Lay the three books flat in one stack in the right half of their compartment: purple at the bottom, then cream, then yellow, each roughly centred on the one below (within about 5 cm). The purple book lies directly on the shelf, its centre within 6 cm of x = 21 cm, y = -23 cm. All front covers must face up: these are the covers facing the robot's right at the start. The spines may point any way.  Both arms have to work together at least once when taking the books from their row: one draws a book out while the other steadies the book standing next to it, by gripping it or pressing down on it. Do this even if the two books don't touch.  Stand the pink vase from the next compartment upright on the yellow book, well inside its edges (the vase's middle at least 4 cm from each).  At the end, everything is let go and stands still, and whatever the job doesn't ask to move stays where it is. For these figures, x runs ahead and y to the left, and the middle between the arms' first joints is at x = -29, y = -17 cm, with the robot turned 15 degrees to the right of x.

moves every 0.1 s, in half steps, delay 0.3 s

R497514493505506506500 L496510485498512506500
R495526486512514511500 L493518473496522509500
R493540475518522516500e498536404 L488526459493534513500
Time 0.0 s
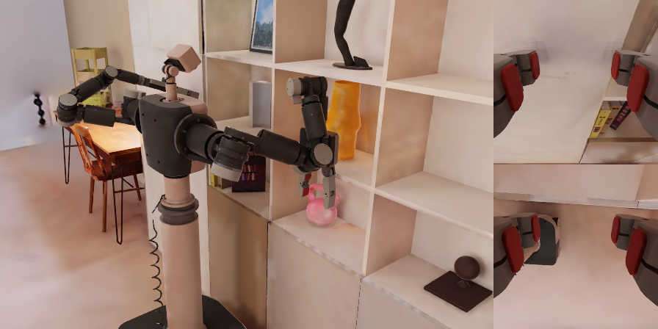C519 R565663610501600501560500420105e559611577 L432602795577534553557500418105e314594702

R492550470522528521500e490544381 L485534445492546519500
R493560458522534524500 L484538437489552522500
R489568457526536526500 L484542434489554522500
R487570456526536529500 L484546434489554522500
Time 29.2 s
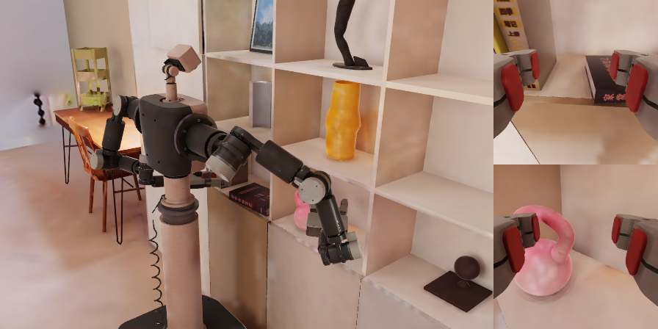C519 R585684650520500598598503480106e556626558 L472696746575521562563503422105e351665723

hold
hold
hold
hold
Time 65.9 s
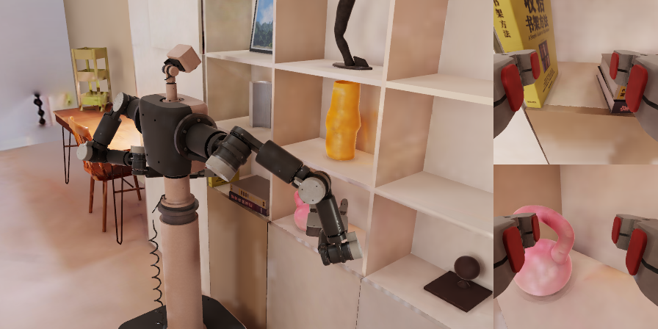C519 R585684650520500598598503480106e556626558 L464687754575520563564503423105e336657722

hold
hold
hold
hold
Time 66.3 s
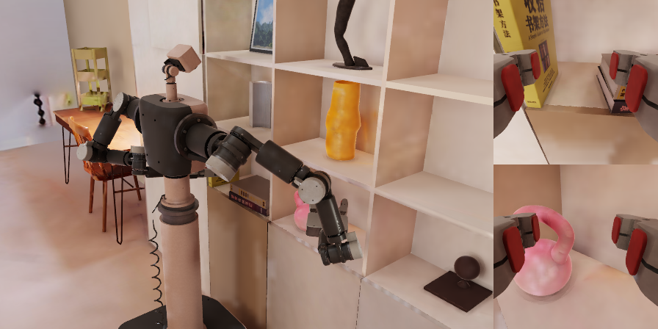C519 R585684650520500598598503480106e556626558 L464687754575520563564503423105e336657722

hold
hold
hold
hold
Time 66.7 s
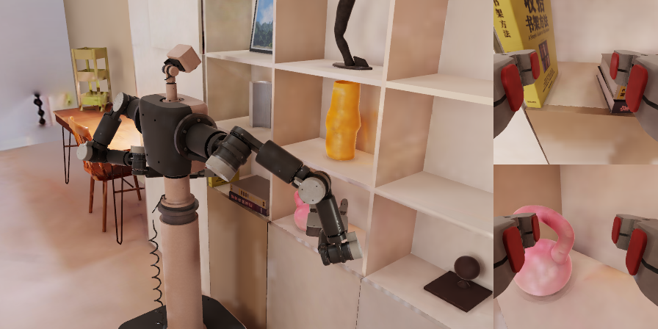C519 R585684650520500598598503480106e556626558 L464687754575520563564503423105e336657722

hold
hold
hold
hold
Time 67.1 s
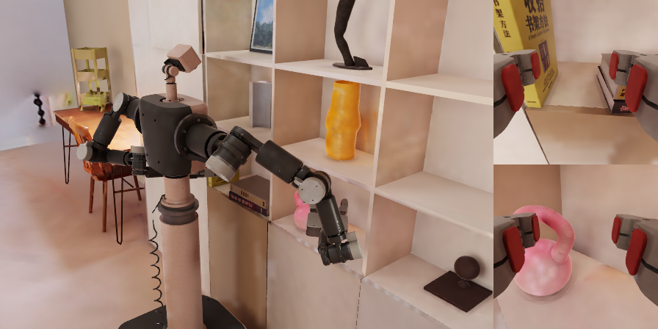C519 R585684650520500598598503480106e556626558 L464687754575520563564503423105e336657722

hold
hold
hold
hold
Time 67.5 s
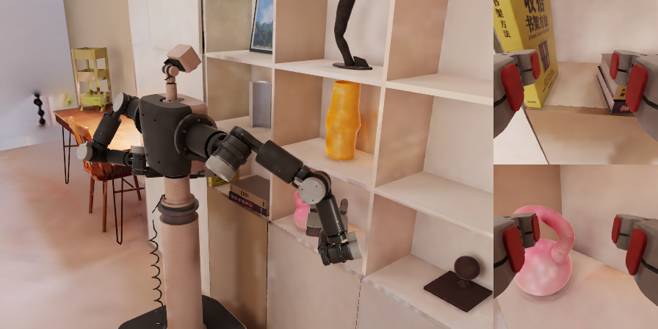C519 R585684650520500598598503480106e556626558 L464687754575520563564503423105e336657722

hold
hold
hold
hold
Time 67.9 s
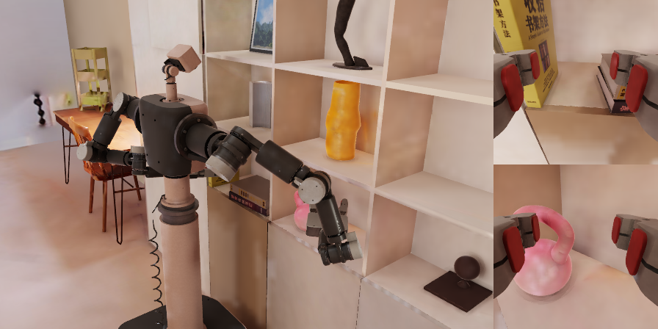C519 R585684650520500598598503480106e556626558 L464687754575520563564503423105e336657722

hold
hold
hold
hold
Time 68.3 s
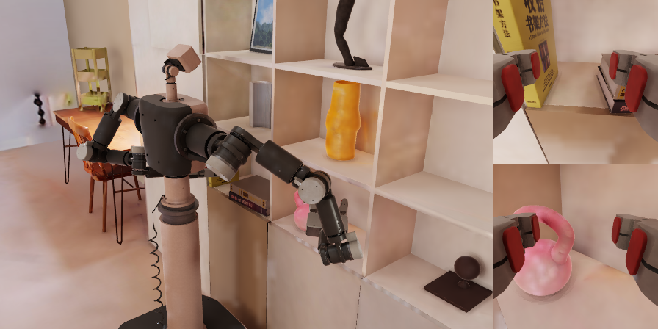C519 R585684650520500598598503480106e556626558 L464687754575520563564503423105e336657722

hold
hold
hold
hold
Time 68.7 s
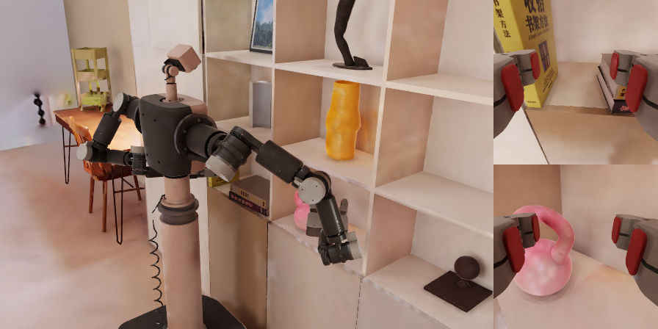C519 R585684650520500598598503480106e556626558 L464687754575520563564503423105e336657722

hold
hold
hold
hold
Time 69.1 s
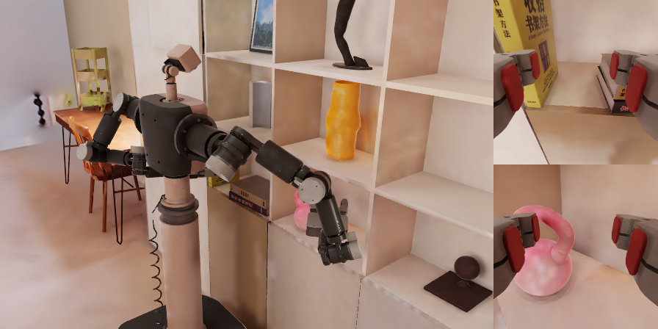C519 R585684650520500598598503480106e556626558 L464687754575520563564503423106e336657722

hold
hold
hold
hold
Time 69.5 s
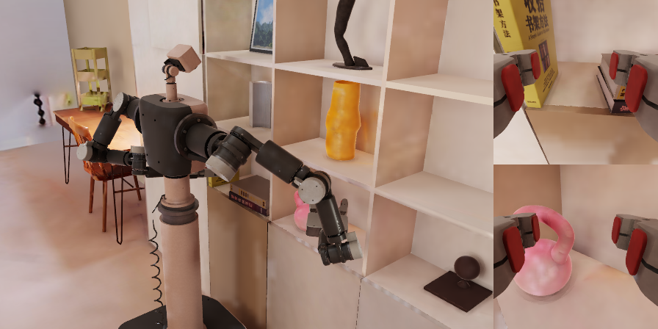C519 R585684650520500598598503480106e556626558 L464687754575520563564503423105e336657722

hold
hold
hold
hold
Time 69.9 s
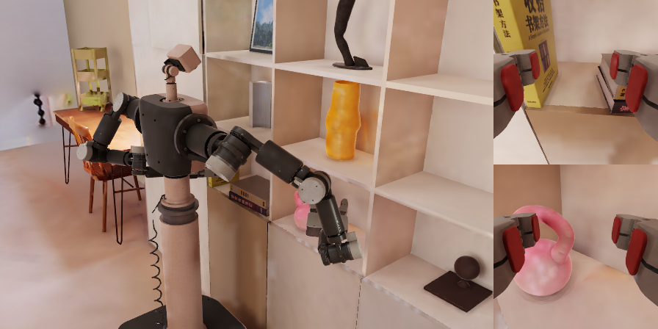C519 R585684650520500598598503480106e556626558 L464687754575520563564503423105e336657722

hold
hold
hold
hold
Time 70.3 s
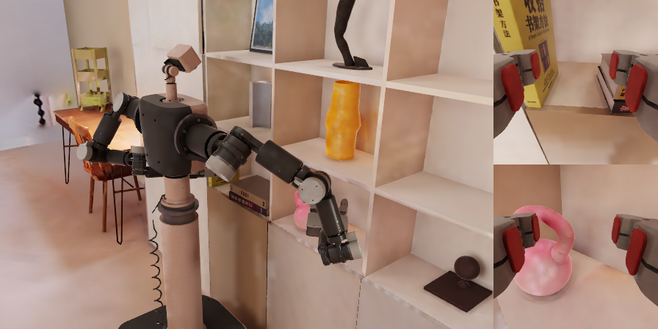C519 R585684650520500598598503480106e556626558 L464687754575520563564503423105e336657722

hold
hold
hold
hold
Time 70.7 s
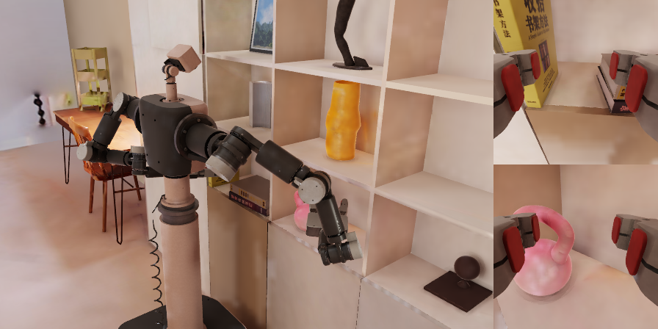C519 R585684650520500598598503480106e556626558 L464687754575520563564503423105e336657722

L521504515
L540508529500498500500
L564506549500496500500
L581510559500494500500
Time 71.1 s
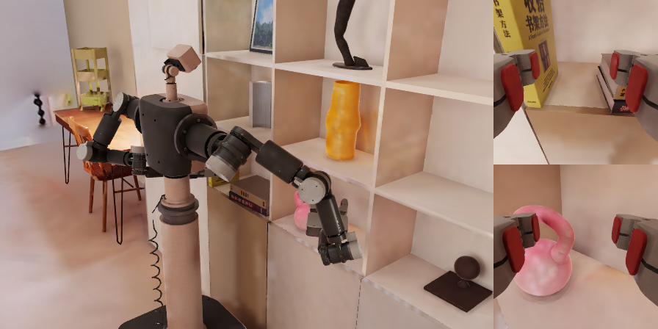C519 R585684650520500598598503480106e556626558 L464688754575521563564502423105e338658722

L590508567501492498500
L592508567501494498500
L580506560
L568506552500496500500
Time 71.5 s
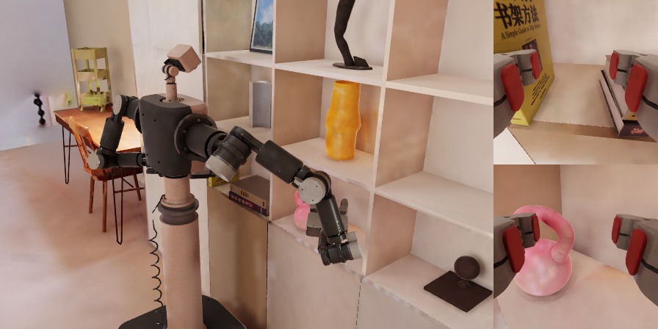C519 R585684650520500598598503480106e556626558 L478691764573521565566503425105e348664723

L537502541500494500500
L510498534
L492500529500496500500
L484502525500494500500
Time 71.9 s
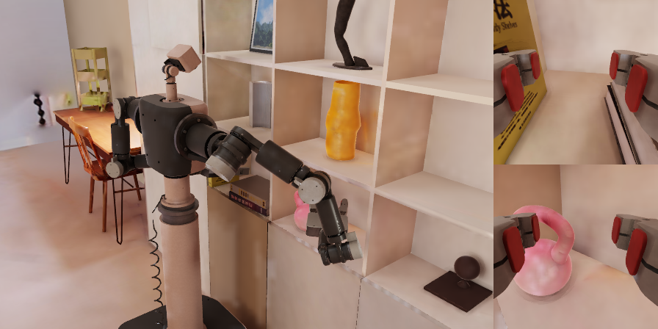C519 R585684650520500598598503480106e556626558 L494693775571521567568503427105e363669726

L479500512
L472500502
L459500485
L451502469500498500505
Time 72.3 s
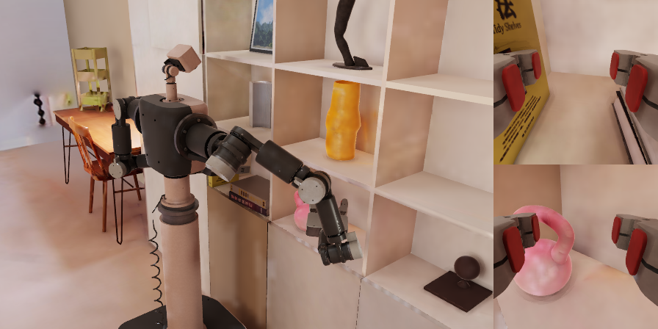C519 R585684650520500598598503480106e556626558 L493693780570521569570502429103e364669727

L448502462500498500506e463490490
L449502461500500500506e462488495
L467496447499508502505
L485492435496512505505
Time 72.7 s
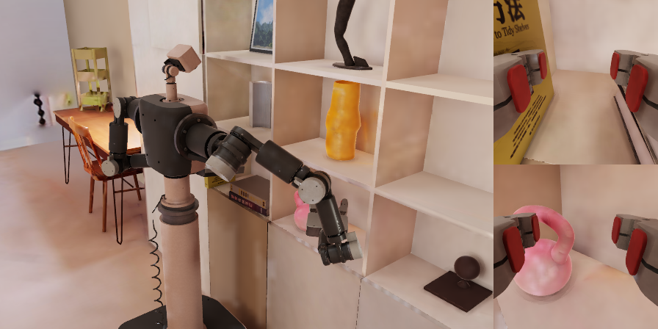C519 R585684650520500598598503480106e556626558 L484692776569520569570503429099e357668726

L453492436496510505500
L417492437496508502500
L398496433498508503500
L393496430498506503500
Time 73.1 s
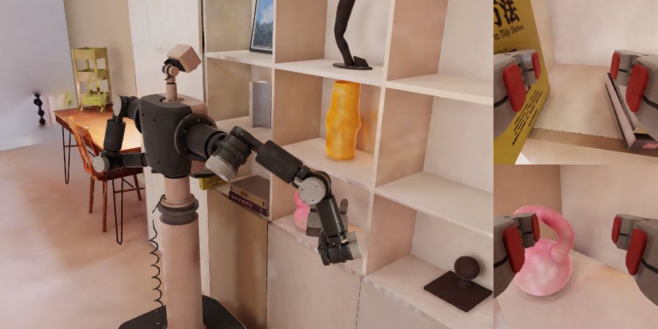C519 R585684650520500598598503480106e556626558 L477691765572522566567503426106e349664724

L390492457498508503500
L387488485498510503500
L407486534499510504500
L427486570500508503500
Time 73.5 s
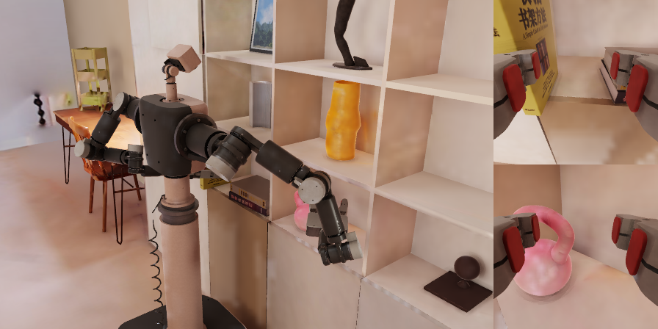C519 R585684650520500598598503480106e556626558 L456689753575524562563502423106e332653725

L449486567
L466492544502504501500e480440548
L484496523e488462521
L494500508
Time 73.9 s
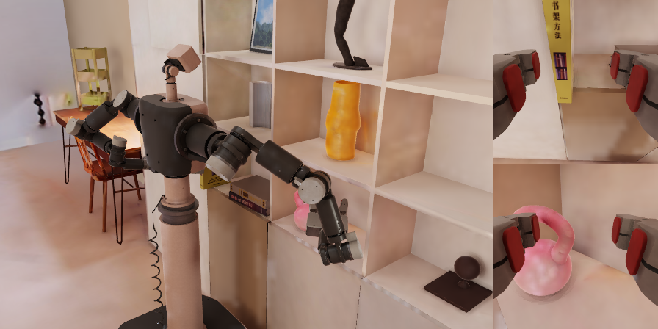C519 R585684650520500598598503480106e556626558 L437686761577525558559503420106e319637741

hold
hold
L516502512500500500487
L534506522500500500487
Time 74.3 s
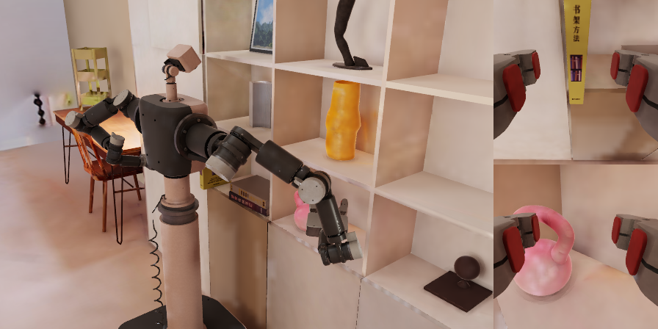C519 R585684650520500598598503480106e556626558 L434685765578525557558503419106e318631746

L544506532500500500486
L549508535500500500482
L544504532501500498490e508518496
L537502527501500498489e504514491
L517500517500500500481
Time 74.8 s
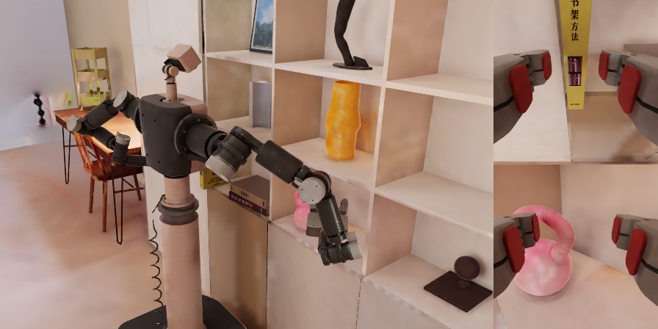C519 R585684650520500598598503480106e556626558 L441687770578527556558503418076e319633747

L503498507500500500484
L500500500500500500490
L500500500500500500488
L498500499500500500470e492496484
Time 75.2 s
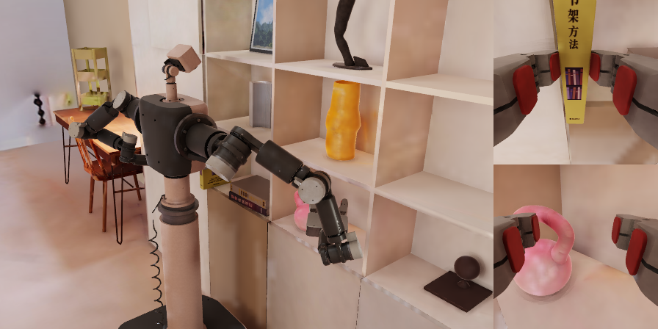C519 R585684650520500598598503480106e556626558 L447687774578526556558503418045e320636746

L498500499500500500470e490496480
L497500500500498500484
L498500499500500500495
L481498486
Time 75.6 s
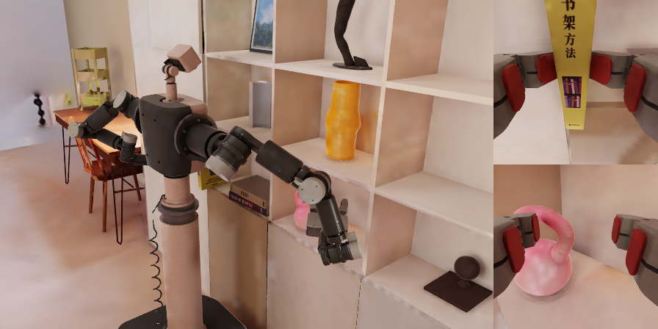C519 R585684650520500598598503480106e556626558 L447687774579526556557503418015e320636745

L463494473
L451498455
L445500446e478470462
L443500436e477472456
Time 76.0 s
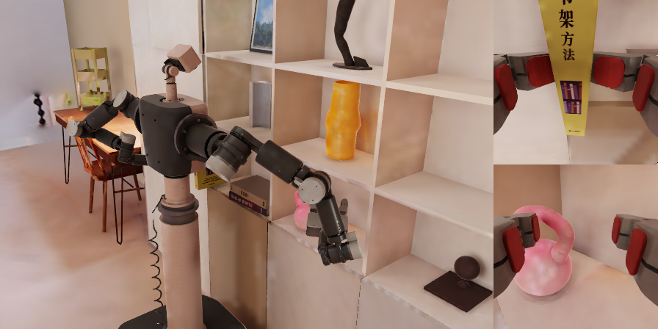C519 R585684650520500598598503480106e556626558 L445686772579525556558503418007e318634744

L440502432
L453502442
L466502455
L482500477
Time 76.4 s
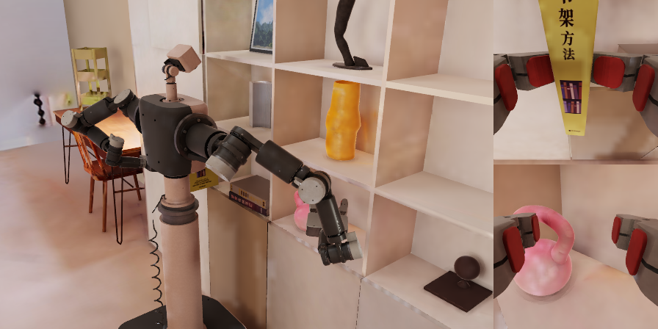C519 R585684650520500598598503480106e556626558 L433686761579525556558503418007e314628739

L496500492
hold
hold
hold
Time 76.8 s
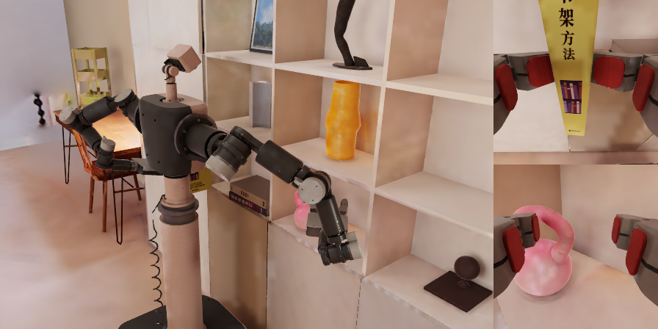C519 R585684650520500598598503480106e556626558 L427686754579526556557503418007e313627735

hold
hold
hold
hold
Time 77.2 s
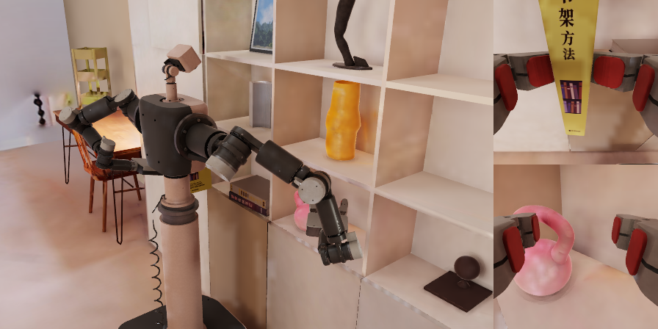C519 R585684650520500598598503480106e556626558 L427686754579526556557503418007e313627735

L513500482490498493498
L527498463479498485498
L545498438468500477498
L556498422457500471498
L565498414452498468498
L567496410450498466498
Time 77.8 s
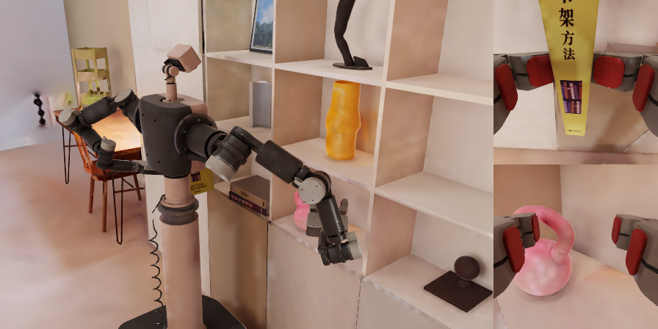C519 R585684650520500598598503480106e556626558 L430686748580526554558489419007e314629732

L568496406451498465498
L568496406450498464498
L572496411450500464498
L574496415451500465498
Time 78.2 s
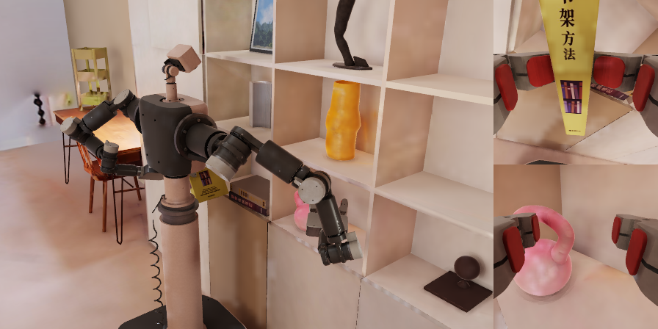C519 R585684650520500598598503480106e556626558 L443686730586524546551448432007e319639725

L581498425450498466498
L589498436449498465498
L597500454451498465498
L604500469453498466498
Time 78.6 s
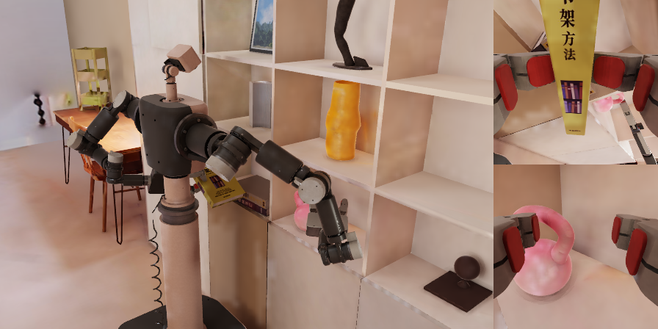C519 R585684650520500598598503480106e556626558 L459686711591517539533415459007e330651717

L599506500468498477498
L591512524483500485498
L578518542493500493498
L572520547
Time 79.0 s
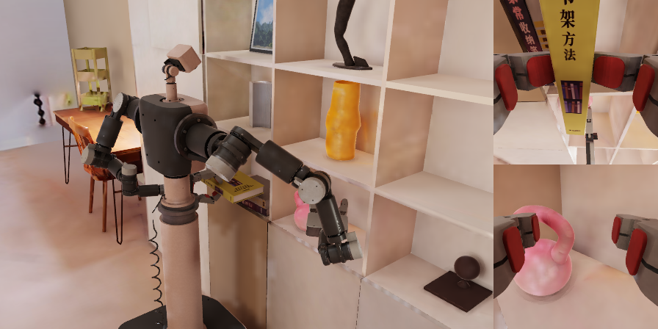C519 R585684650520500598598503480106e556626558 L479688702593508536511401494007e347662711

L553516539
L536514529
L518520513
L506522505e507500493
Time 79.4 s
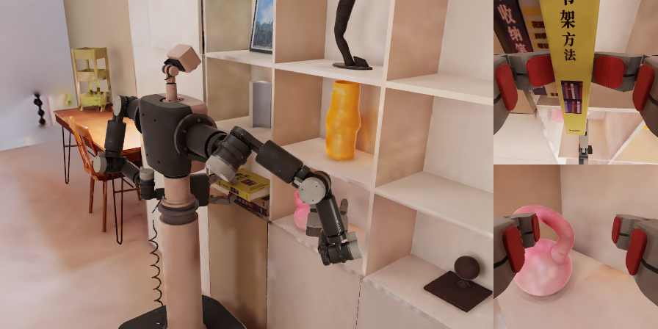C519 R585684650520500598598503480106e556626558 L495692710593506535506400499007e358667714

L500514500500500500540
L499504502500500500540
L500500500500500500540
L500502500500500500525
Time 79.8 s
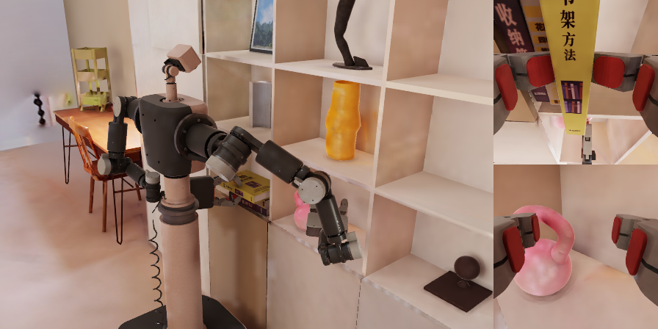C519 R585684650520500598598503480106e556626558 L498695713593505535506400499011e362668715

L500502500500500500515
hold
hold
hold
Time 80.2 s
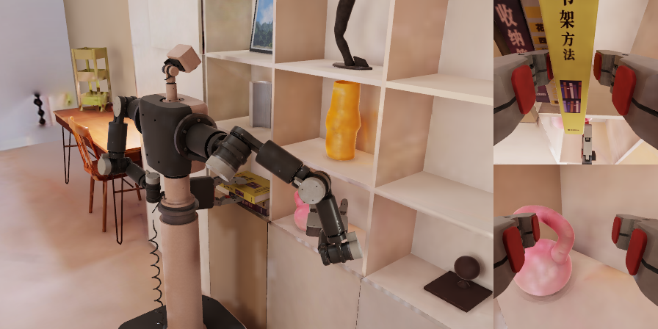C519 R585684650520500598598503480106e556626558 L499695713594505535505400499068e362668714

hold
hold
hold
hold
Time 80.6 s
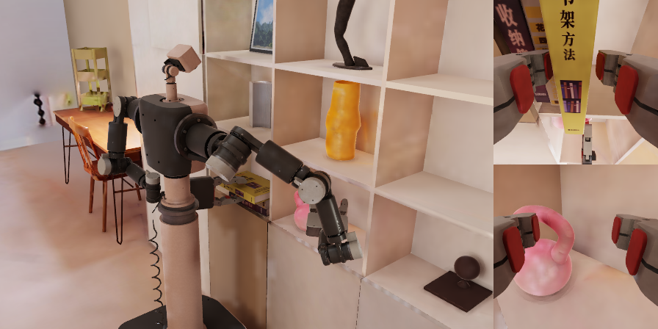C519 R585684650520500598598503480106e556626558 L499695713594505535505400499069e362668714

hold
hold
hold
hold
